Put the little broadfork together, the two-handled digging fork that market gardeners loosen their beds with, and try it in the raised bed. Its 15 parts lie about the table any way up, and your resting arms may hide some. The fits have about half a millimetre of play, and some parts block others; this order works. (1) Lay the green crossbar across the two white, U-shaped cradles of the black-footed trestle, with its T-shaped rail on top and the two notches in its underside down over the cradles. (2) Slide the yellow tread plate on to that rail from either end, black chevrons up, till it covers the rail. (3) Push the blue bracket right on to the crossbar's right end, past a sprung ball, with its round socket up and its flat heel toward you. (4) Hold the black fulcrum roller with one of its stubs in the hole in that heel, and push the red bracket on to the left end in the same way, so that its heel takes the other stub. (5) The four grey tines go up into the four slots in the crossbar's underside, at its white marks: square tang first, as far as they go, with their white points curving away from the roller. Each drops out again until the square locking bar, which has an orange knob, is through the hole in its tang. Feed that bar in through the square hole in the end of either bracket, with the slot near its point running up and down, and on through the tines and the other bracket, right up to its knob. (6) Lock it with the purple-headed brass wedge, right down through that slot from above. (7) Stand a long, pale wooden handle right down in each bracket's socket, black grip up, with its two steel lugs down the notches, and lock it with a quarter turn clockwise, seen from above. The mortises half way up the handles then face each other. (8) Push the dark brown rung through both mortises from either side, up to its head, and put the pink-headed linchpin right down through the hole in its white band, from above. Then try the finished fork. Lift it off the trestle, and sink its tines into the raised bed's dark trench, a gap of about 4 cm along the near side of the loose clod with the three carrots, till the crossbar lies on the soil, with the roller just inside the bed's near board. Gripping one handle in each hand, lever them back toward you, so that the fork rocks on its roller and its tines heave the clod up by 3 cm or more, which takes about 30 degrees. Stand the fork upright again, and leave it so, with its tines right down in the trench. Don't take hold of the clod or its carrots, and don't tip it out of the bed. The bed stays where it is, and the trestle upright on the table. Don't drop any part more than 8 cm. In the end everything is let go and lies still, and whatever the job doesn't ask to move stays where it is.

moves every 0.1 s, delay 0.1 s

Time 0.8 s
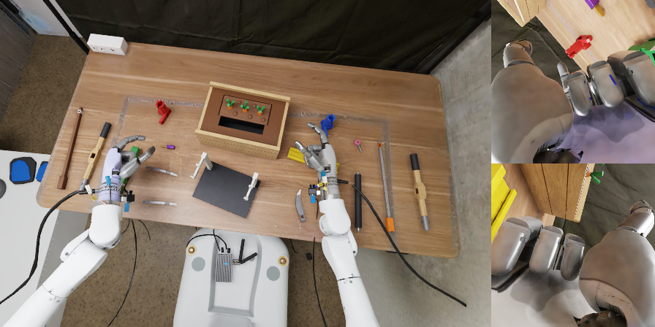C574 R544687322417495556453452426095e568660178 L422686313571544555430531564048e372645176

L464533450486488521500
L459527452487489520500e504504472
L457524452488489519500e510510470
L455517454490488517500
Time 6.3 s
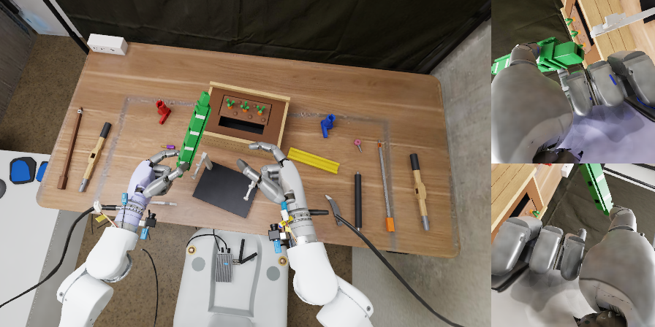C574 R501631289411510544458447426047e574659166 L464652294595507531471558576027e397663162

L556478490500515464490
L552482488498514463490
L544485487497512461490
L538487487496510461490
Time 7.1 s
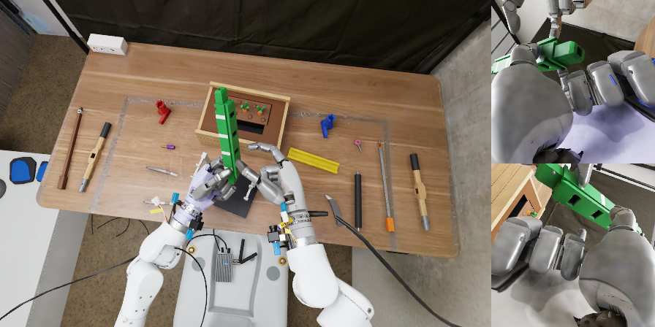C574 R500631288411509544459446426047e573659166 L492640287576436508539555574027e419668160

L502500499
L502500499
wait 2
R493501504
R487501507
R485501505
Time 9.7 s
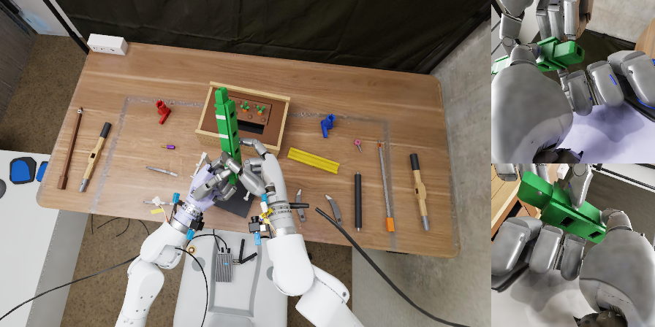C574 R491632293411509545458446427027e567662173 L493640286576435508539555574027e419668160

L500500500500500500515
hold
hold
hold
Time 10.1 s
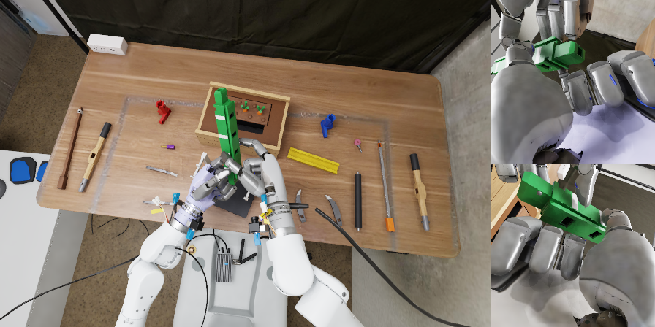C574 R491632293411509545458446427027e567662173 L493640286576435508539555574039e419668160

hold
L488505502
L477511504
L470514508
L470512509500499503500
L468494518505496509500
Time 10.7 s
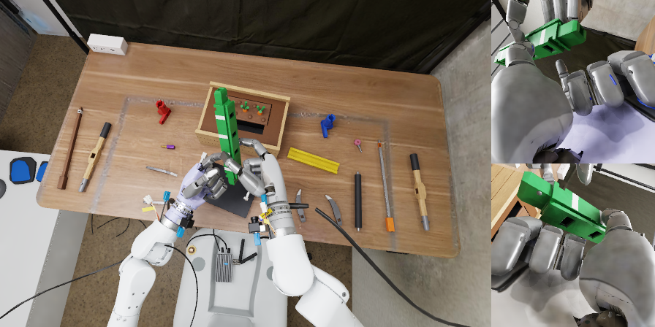C574 R491632293411509545458446427027e567662173 L485643288576435507540554574039e416668161

L466479528509493514500
L456480539507491516500
L449492545503490517500
L446497545501488513500
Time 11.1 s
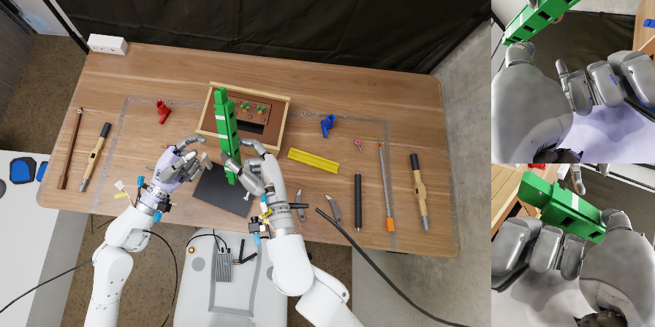C574 R491632293411509545458446427027e567662173 L470638300586450510523554581039e408667168

L447496543499487509500
L475495520501491505500e493497509
L500491499504495503500e499500496
L510496492
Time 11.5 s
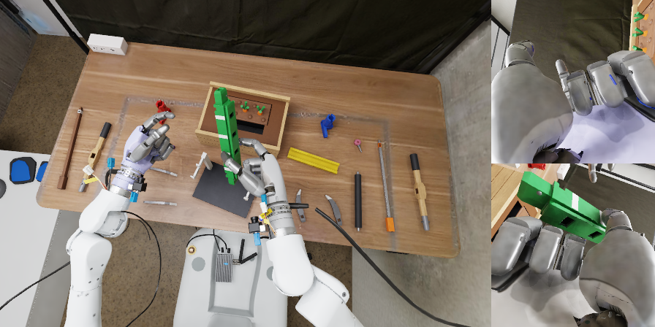C574 R491632293411509545458446427027e567662173 L455636312589459522504554584039e403666175

L505501497
L500502500
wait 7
Re501500500
R500498501502500499490e500500499
R500496502503500499490e499501498
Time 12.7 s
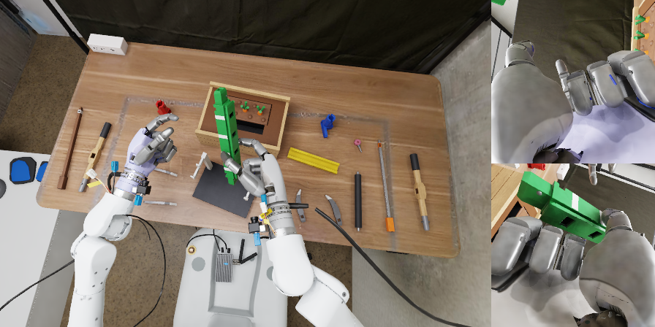C574 R491631293411509545458447426027e567662173 L457636310589460522504553584039e404666174

R499496501504499499490e497502497
R498495501504499498490e495503496
R498495501505499498490e493503496
R498492501506499497490e493504495
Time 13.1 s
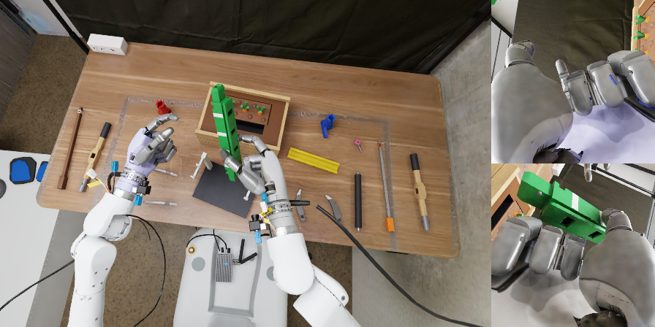C574 R491628294411508544458453422027e566662173 L457636310589460522504553584039e404666174

R497493500507499496490e492504494
R496492498508498495490e491504493
R495493497507498494490e491505492
R495495497507498493490e490505493
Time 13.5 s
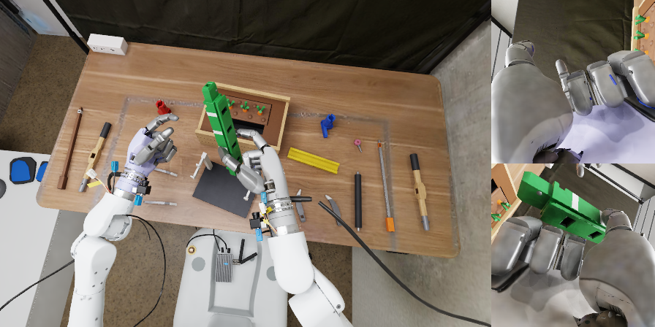C574 R490624294410509543456466417027e563664170 L457636310589460522504553584039e404666174

R494495495508497492490e490505492
R493498494507497491490e489505490
R494502494506498490490e488505491
R493504493506498489490e488504490
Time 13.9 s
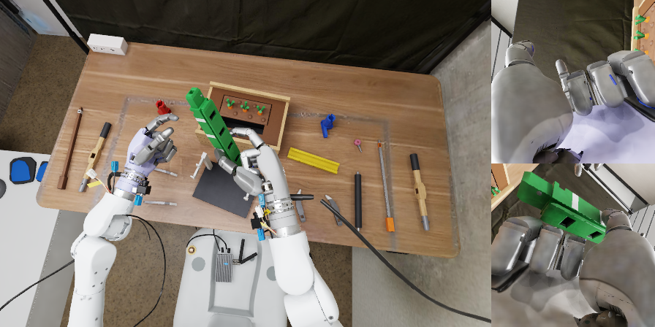C574 R488621292411516542455482412027e558666168 L457636310589460522504553584039e404666174

R493507493505498487490e488504490
R494511493504498486490e487504491
R495514493503498486490e487503490
R496518493501499485490e488503490
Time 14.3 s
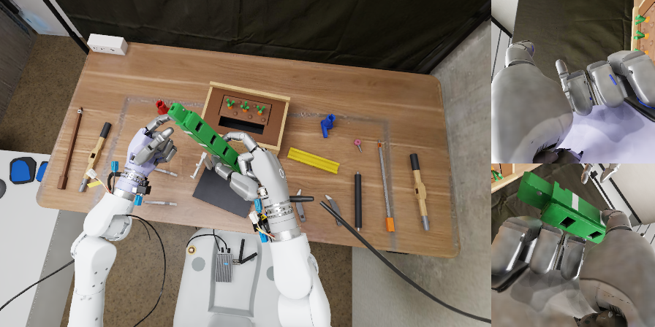C574 R487623290415531542456499410027e553667164 L457636310589460522504553584039e404666174

R498522493499499484490e488503491
R499523493499499485490e488502490
R502524493498500485490e488502490
R504527494496501485490e488502491
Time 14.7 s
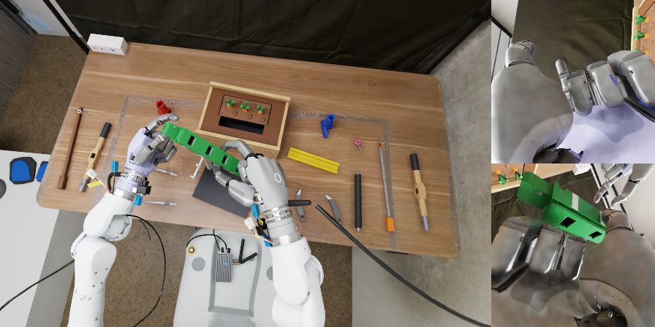C574 R487632287424550541457509410027e549668161 L457636310589460522504553584039e404666174

R505526494496501486490e489501492
R507526493496502486490e490501491
R509527493495502487490e490501492
R508525493494502489490e491501493
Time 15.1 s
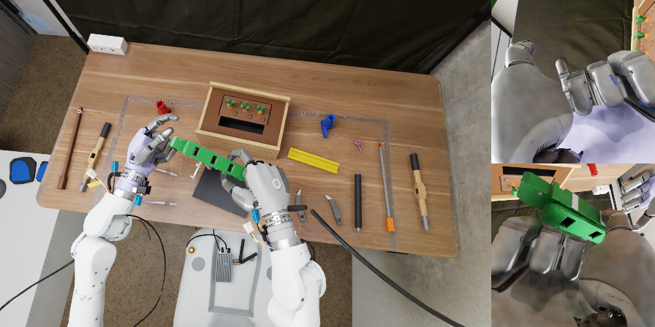C574 R490642285438568540458514410027e545669158 L457636310589460522504553584039e404666174

R510522494494503490490e492500494
R510520494495502491490e493500495
R508517494496502493490e494500494
R508514495496502494490e495500496
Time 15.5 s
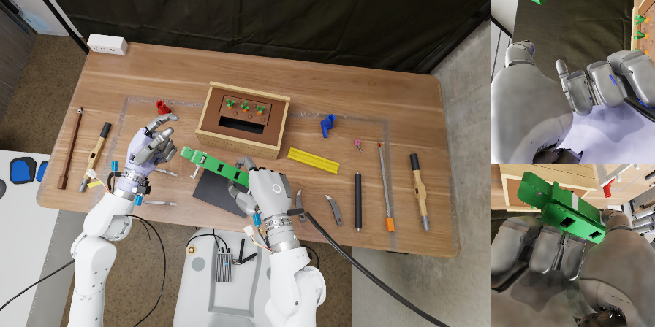C574 R494650283450579536457514411027e542669156 L457636310589460522504553584039e404666174

R505510496497501496490e496500498
R502505498498501498490e497500498
R502503499e498500499
hold
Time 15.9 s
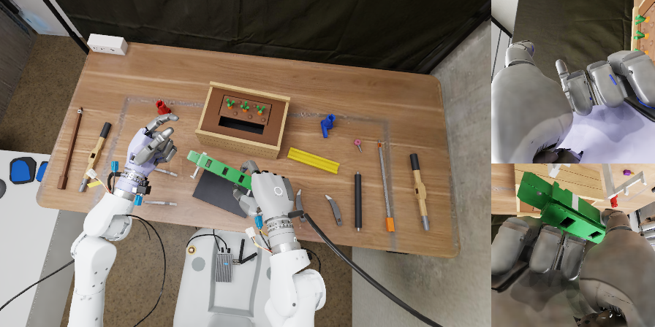C574 R497654281456583534456512411027e540669155 L457636310589460522504553584040e404666174

hold
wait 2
R498505501499500499490e496500501
R494516503495500495490e488501507
R487529503490499490490e479501516
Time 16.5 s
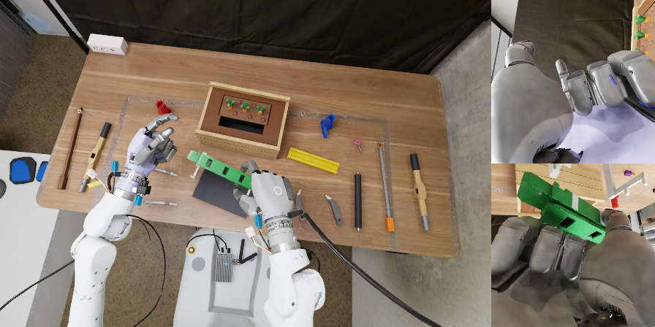C574 R497656282457584533455512411027e538669156 L457636310589460522504553584040e404666174

R481533503488498488490e473500522
R479531502487498488490e472498523
R481525500488498489490e475497521
R486513499493498493490e484497515
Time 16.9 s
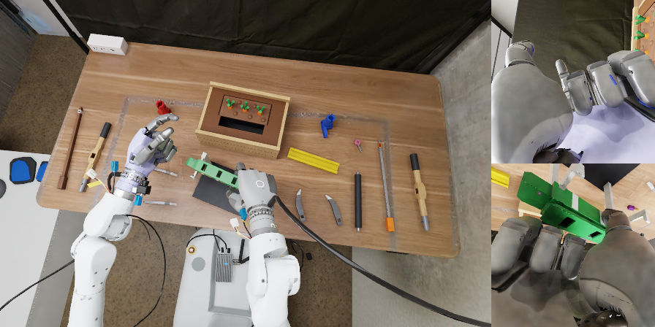C574 R491669282472595516457503410027e529669163 L457636310589460522504553584040e404666174

R492504500498499497490e494499506
R498501501
hold
hold
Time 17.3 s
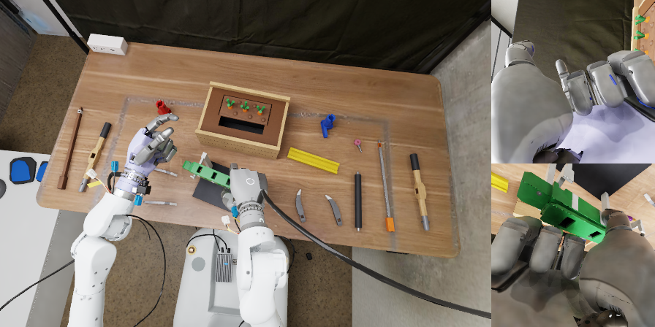C574 R489671282476596512459501409027e526668166 L457636310589460522504553584040e404666174

hold
R498502500499499501490
R497504500498499502490
R499508500
R500509500
R501510499
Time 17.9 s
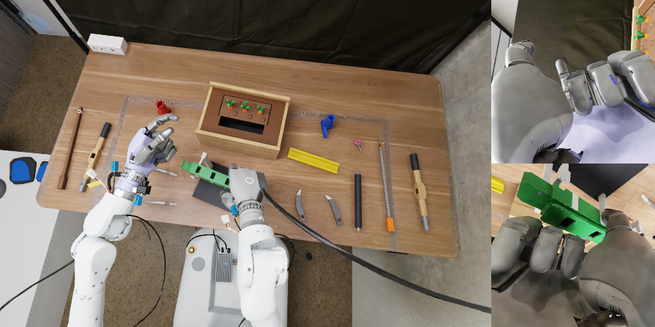C574 R488672282475596511460500409027e526668166 L457636310589460522504553584040e404666174

R501507499
R501507500
R501508500
R501510499
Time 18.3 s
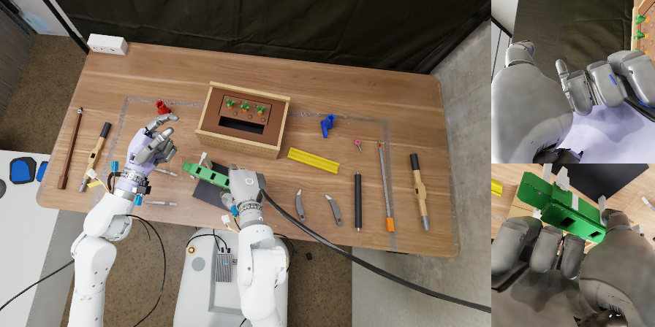C574 R488675282474596511460499408027e527668164 L457636310589460522504553584040e404666174

R501509499
R501506499
R501504499
R501504499
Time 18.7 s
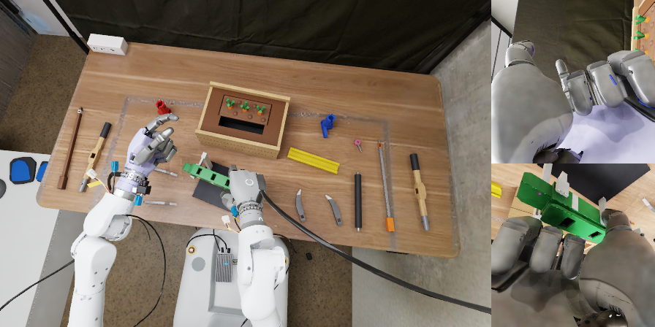C574 R488676282474596511460500409027e527668163 L457636310589460522504553584040e404666174

R501504499
R501504499
R501504499
R501504499
R501504499
R501504499e496499498
R501504499e496499498
R501504499
R501504499
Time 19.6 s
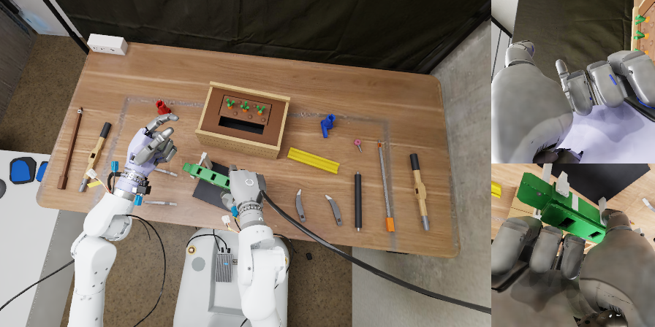C574 R488676282474596511460500408027e526668163 L457636310589460522504553584040e404666174

R501504499
R501504499
R501505499501500499490
R501505499
R501505498
R501504498
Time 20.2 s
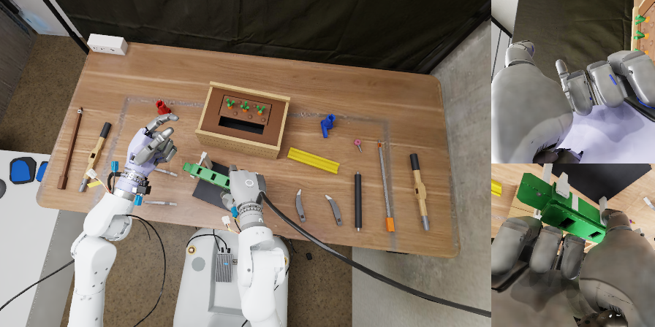C574 R488677282475596513460502409027e526668162 L457636310589460522504553584040e404666174

R501504499
R500502499
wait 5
R501501499499500500517
R501501499499500500517
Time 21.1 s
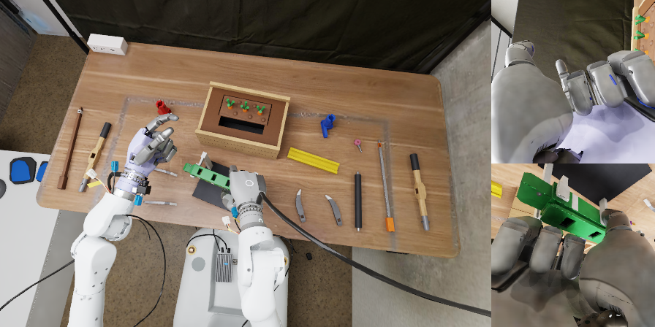C574 R488677282475596512460501409027e526668162 L457636310589460522504553584040e404666174

R500501500500500500515
hold
hold
hold
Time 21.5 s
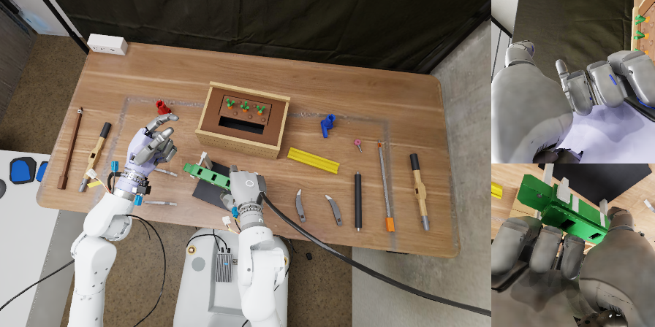C574 R488678282475596512459501409039e526668162 L457636310589460522504553584040e404666174

hold
R499487500
R498474500
R497464503
R497464503
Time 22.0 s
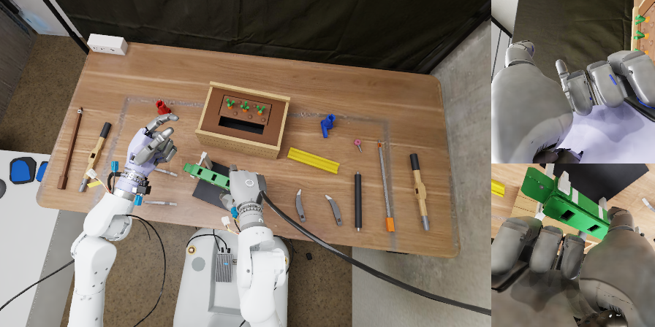C574 R488673281475596511459500409039e525668164 L457636310589460522504553584040e404666174

R513473511501502501500
R530482519501505502500
R550490528501507501515
R560494533501507500515
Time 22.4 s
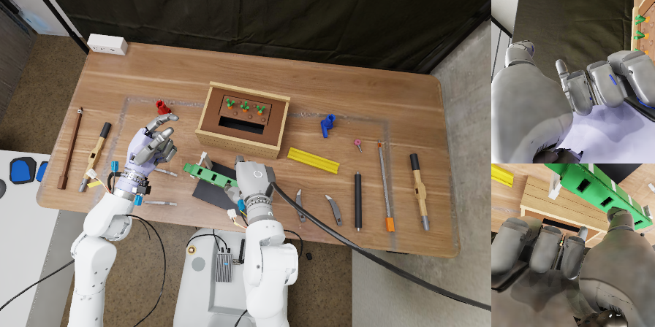C574 R494664286474596512457500410043e526667172 L457636310589460522504553584040e404666174

R566502536501506497507
R566507537501505495500
R564517536500502494500
R562524535498500493500
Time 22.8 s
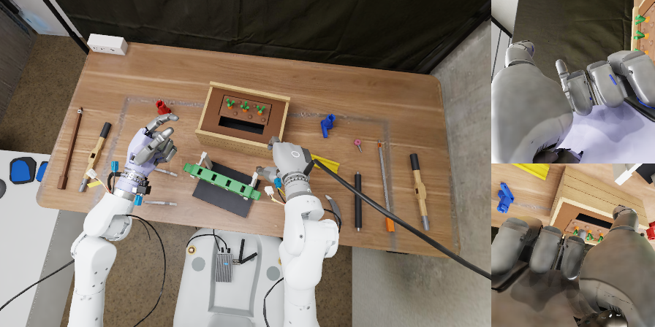C574 R518666299478597514452502412053e536667180 L457636310589460522504553584040e404666174

R559536529496498492500
R554541524496496493500
R551549515494496493500
R549553510494496493500
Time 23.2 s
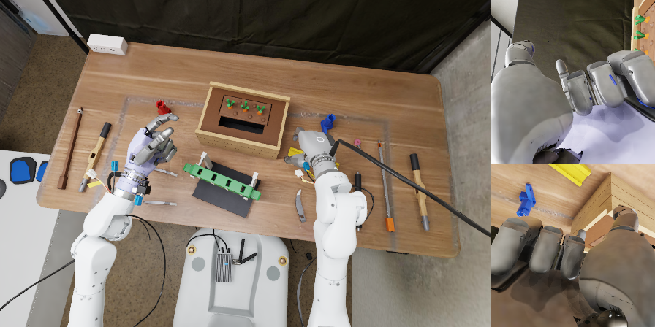C574 R539682310487599509457502410053e549664185 L457636310589460522504553584040e404666174

R545550504495496494500
R544547499496496493500
R538535497498498493500
R531527496499499494500
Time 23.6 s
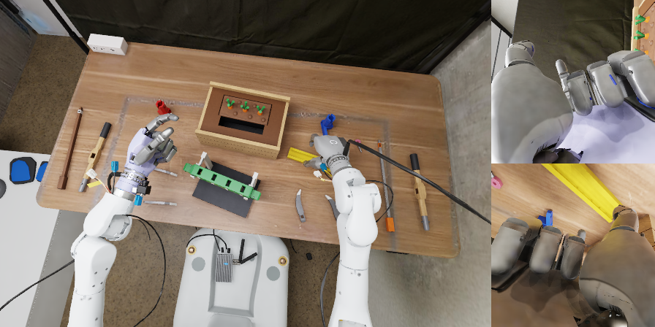C574 R556701311497600503463501407053e559662185 L457636310589460522504553584040e404666174

R516514498499499497500
R506505498
hold
R500498501
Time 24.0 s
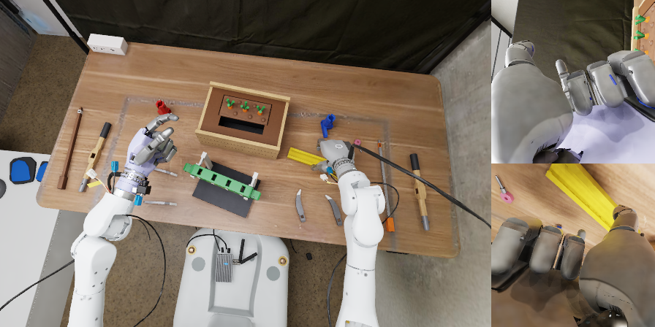C574 R562706310501600501464501407053e562661184 L457636310589460522504553584040e404666174

R500498501
R500498501
R500498501
R500498501
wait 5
R500508500
R500517500
R499523499
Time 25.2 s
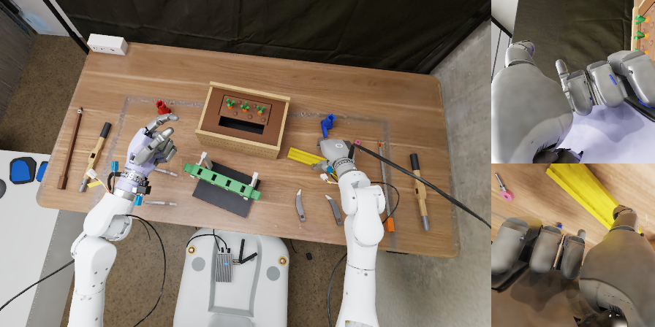C574 R562707311501600502464502407054e561661184 L457636310589460522504553584040e404666174

R498525497
R498519498
R499513498
R499508499501500500492
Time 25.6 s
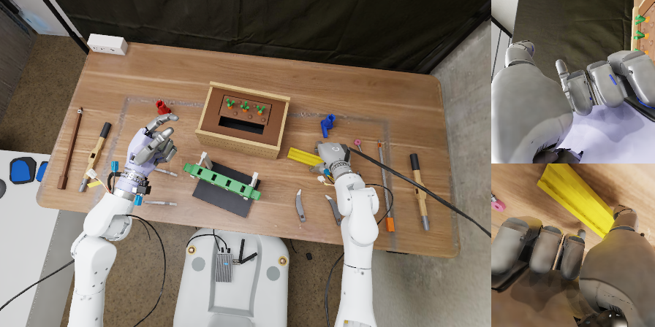C574 R562714311501600502464502407054e561662183 L457636310589460522504553584040e404666174

R498507499501500500492
R498506498499500500460
R499504498499500500460
R499503499500500500466
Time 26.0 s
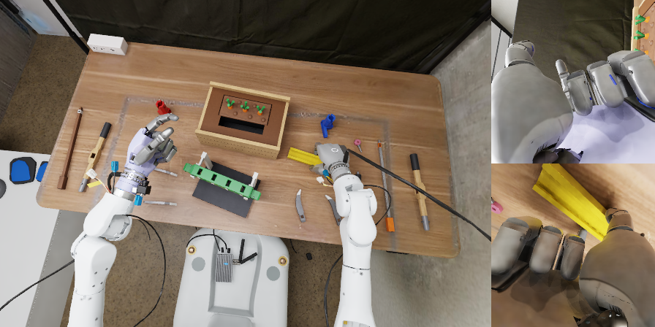C574 R562715311501600502464502407036e561662183 L457636310589460522504553584040e404666174

R499502499500500500466
R500502499499500500466
R500497499
R499491499
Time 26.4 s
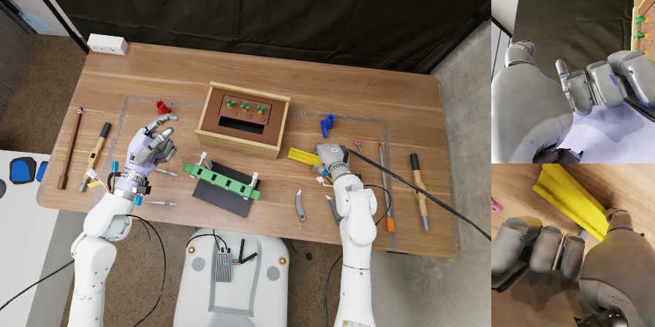C574 R562715310501600502464502407036e561662183 L457636310589460522504553584040e404666174

R500478500
R501467501
R502476502
R501490503
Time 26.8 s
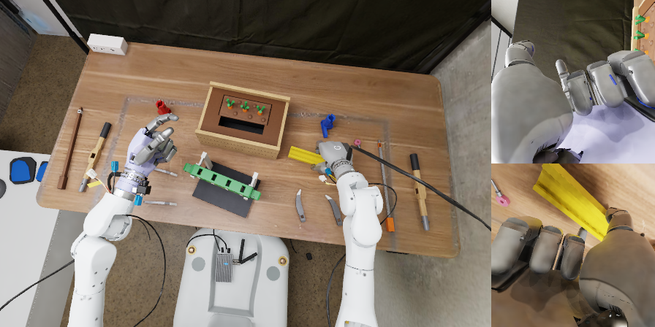C574 R562707310501600501464501407036e561662184 L457636310589460522504553584040e404666174

hold
hold
hold
R505483503501506508490 L505496506511498498516
R510465507501512517490 L509492512521496497516
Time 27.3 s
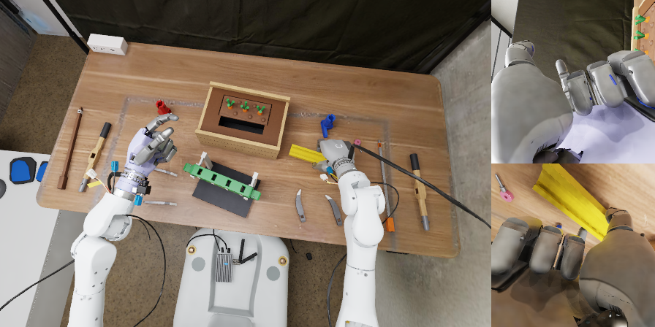C574 R562705310498600501463501407036e561661184 L457635311588458521503550586044e405666174

R503447510505510524490 L526497501525499499508
R492439510509506528490 L538499489526501502500
R477445505510500526490 L543503478523504504500
R467452502511495523490 L543504473520505505500
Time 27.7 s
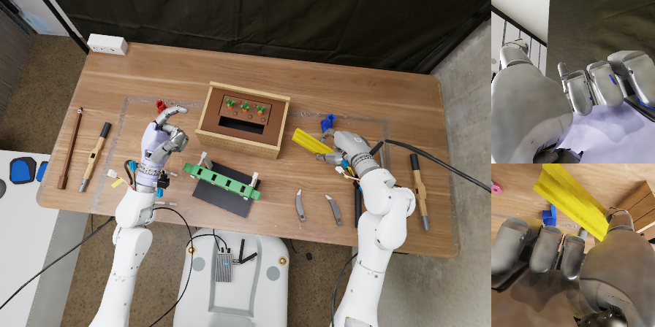C574 R558686313464593510456492411036e558662186 L467632308588454506502516599055e415668180

R456461496511492521490 L534505475515504505500
R453468492510491520490 L528504479511504504500
R449475487509490519490 L514503489506502502500
R447478485509490519490 L505501497
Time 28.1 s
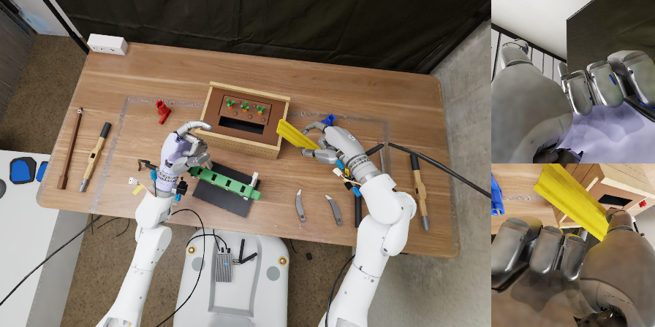C574 R539669311436575517469495405036e551664186 L479634299591459492507496600055e420668183

R446481483508491520490
R446483482506492520490
R445482481505493521490
R444479481505494522490
